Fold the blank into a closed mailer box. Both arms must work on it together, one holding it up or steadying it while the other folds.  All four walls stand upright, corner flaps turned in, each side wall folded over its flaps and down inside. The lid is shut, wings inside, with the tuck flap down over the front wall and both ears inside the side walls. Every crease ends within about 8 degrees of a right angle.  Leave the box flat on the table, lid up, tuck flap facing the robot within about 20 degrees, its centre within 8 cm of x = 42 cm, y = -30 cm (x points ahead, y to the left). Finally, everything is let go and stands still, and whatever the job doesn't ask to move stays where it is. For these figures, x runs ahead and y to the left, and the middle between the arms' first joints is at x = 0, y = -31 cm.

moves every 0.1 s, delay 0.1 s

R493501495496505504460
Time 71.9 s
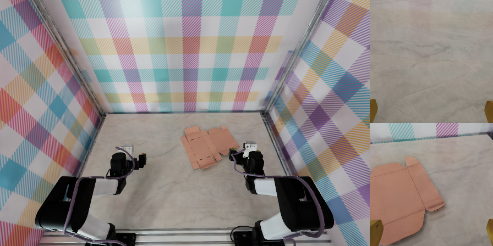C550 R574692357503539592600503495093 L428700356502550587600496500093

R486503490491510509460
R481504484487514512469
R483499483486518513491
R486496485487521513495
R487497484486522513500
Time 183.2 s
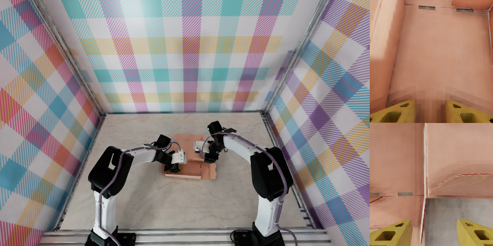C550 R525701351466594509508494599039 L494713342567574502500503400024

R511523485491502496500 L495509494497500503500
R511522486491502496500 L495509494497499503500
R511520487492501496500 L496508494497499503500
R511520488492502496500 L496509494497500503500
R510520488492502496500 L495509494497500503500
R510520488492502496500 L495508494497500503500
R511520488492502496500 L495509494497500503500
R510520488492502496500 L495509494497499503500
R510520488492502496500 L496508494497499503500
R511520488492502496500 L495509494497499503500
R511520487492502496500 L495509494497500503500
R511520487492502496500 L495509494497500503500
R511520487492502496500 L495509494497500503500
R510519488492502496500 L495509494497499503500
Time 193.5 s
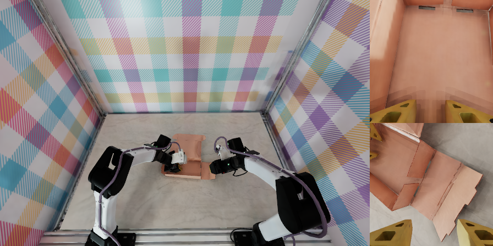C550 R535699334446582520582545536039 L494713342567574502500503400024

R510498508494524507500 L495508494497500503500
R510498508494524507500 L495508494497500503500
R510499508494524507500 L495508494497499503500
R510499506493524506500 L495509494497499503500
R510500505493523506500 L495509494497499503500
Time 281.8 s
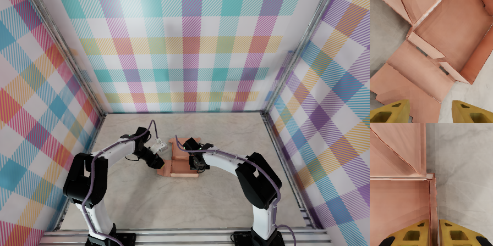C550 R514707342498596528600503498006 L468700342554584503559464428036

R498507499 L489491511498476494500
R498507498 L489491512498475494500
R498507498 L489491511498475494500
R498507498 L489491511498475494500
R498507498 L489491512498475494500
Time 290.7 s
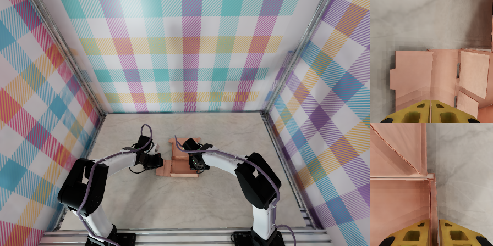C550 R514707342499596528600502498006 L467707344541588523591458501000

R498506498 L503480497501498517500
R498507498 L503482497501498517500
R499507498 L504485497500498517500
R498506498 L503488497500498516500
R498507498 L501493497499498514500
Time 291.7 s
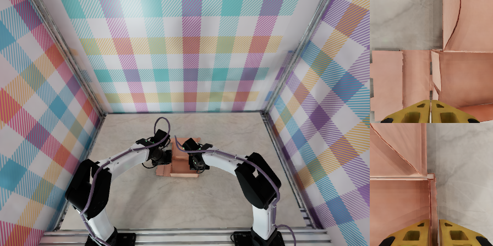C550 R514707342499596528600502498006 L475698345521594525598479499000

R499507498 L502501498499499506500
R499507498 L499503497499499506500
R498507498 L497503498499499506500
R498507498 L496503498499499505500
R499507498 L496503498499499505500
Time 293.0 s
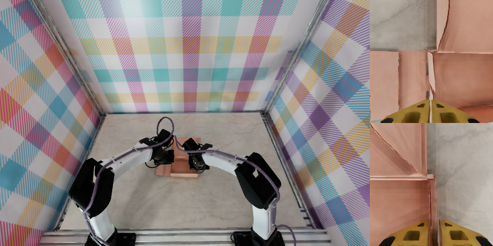C550 R514707342499596528600502498006 L477698345517595526598482499000

R499507498 L498501499
R499507498
R499507498
R499507498
R499507498
R498507498
R499506498
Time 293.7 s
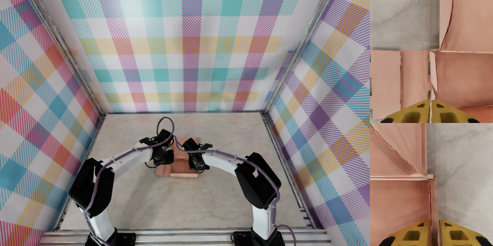C550 R514707342499596528600502498006 L476699345516595525599483499000

R499507498
R499507498
R499507498
R497504498 L496493500500501492540
R496502498498500502495 L491487500500502483540
R495501499499500505495 L485484499500503477530
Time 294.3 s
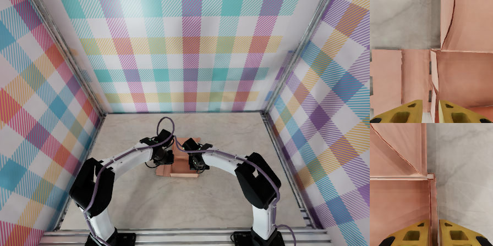C550 R514707342499596528600502498006 L476699345516596525599484499013

R493501500499500508495 L479480501502503472505
R494501500499500511495 L481478504505504470500
R495501499499499512495 L486480505507505471500
R496501497499499511495 L495483504507506477500
R496501497499499510495 L498488503508506481500
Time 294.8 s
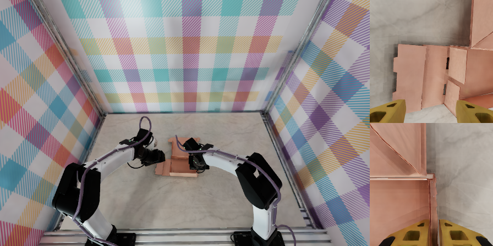C550 R514707343495596529600506497006 L464698345537590522592461505043

R496501497499498509495 L500490502508506483500
R497501497499498509495 L497492501507505485500
R497501497499498508495 L496491502507503487500
R497501496499498507495 L498490503508503488500
R497501496499498507495 L498491502507503489500
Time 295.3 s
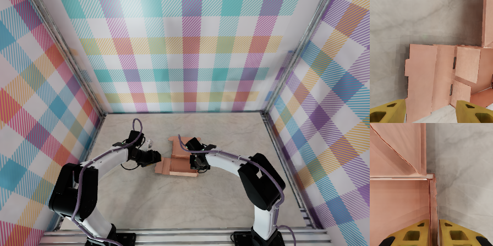C550 R514707343490595529599511496006 L460700345547586522587451504043

R497501496499498506495 L499490502507503490500
R500502495498498507495 L499491501506503493500
R503502494498498507495 L499493499505502495500
R504503494498498507495 L499494498504502496500
R503502494498498505495 L499494498504502496500
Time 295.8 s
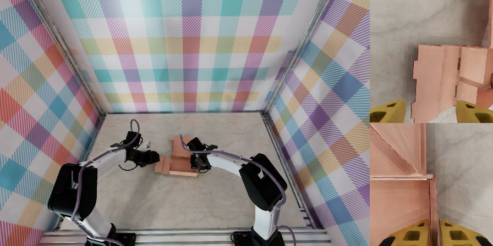C550 R514707343486595529599515496006 L459700345549584522586449503043

R503502494498498503495 L499493498504502496500
R503503493498498503495 L499493499504501495500
R503503493498498502495 L499493498504501495500
R503503493498498502495 L499493498504501495500
R503503493498498502495 L499493499504501495500
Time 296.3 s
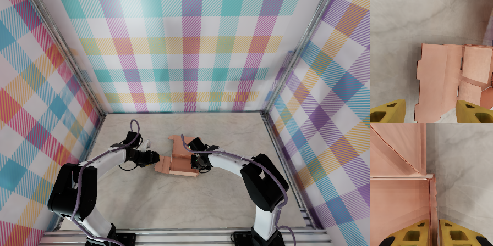C550 R514707343485594530598517496006 L459700345549584522586449503043

R503502493498498502495 L500492499504501495500
R503502493498498502495 L500492500504501495500
R503503493498498502495 L500492500504501495500
R503503493498498502495 L500492500504501495500
R503503493498498502495 L500492500504501495500
R503503493498498502494 L500492500504501495500
R503503493498498502495 L501491500504502495500
R503503493498498502495 L502491501504502496500
R503502493498498502495 L503492502504502497500
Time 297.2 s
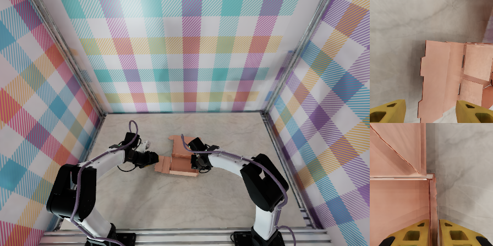C550 R514707343485594530598517496006 L458700344551583523585447503043

R503503493498498502495 L503495501503501498500
R503503493498498502495 L502496500
R503503493498498502495 L502496500
R503503493498498502495 L502496501
R503503493498498502495 L502496501
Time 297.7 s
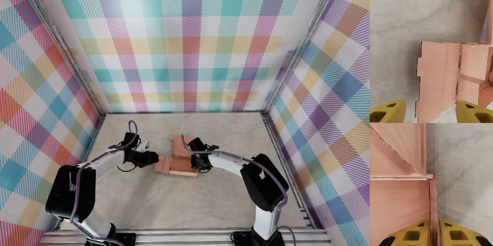C550 R514707343485594530598517496006 L458700345552582524584446502043

R503503493498498502495 L502496501
R503503493498498502495 L502496501
R503503493498498502495 L502496500
R503503493498498502495 L502496500
R503502493498498502495 L502496501
R503502493498498502495 L504498505504502491507
R503503493498498502495 L506500509506503484507
R503503493498498502495 L502509508504502482500
R503503493498498502495 L499518507501502482500
R503503493498498502495 L500520502498502489500
R503503493498498502494 L501517498497501494500
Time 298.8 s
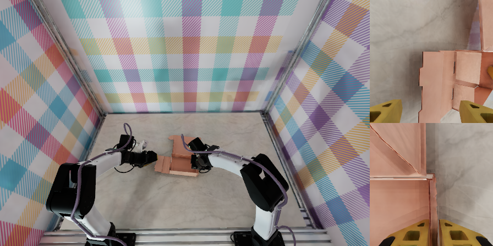C550 R514707343485594530598517496006 L457700347562573527576435500049

R503502493498498502495 L503508498499502497500
R503503493498498502495 L503505500500501498500
R503503493498498502495 L508505501500501499500
R503503493498498502495 L514506501
R503502493498498502495 L518506500
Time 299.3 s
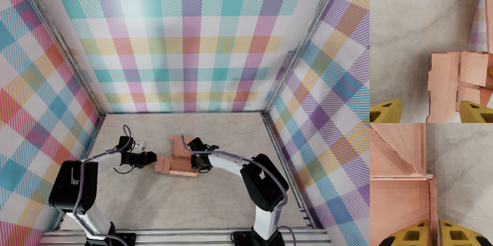C550 R514707343485594530598517496006 L457703347565571527574433501049

R503502493498498502495 L519507498
R503503493498498502495 L517508498
R503503493498498502495 L513510497
R503503493498498502495 L511510497497499501500
R503503493498498502495 L511511497497499501500
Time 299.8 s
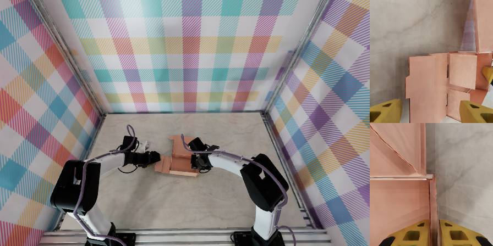C550 R514707343485594530598517496006 L462702347567570527572431498049

R503502493498498502495 L511511497497499501500
R503503493498498502495 L509511498497499501500
R503503493498498502495 L505511498497498502500
R503502493498498502495 L503511499497498502500
R503503493498498502495 L503511498497498502500
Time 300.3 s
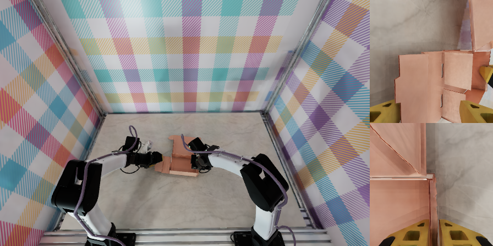C550 R514707343485594530598517496006 L465702347568569526572430499049

R503503493498498502495 L503511498497499502500
R503503493498498502494 L503511498497499502500
R503503493498498502495 L502511498498499502500
R503502493498498502495 L502511498498499502500
R503503493498498502495 L502511498497499502500
R503502493498498502495 L503510499497499502500
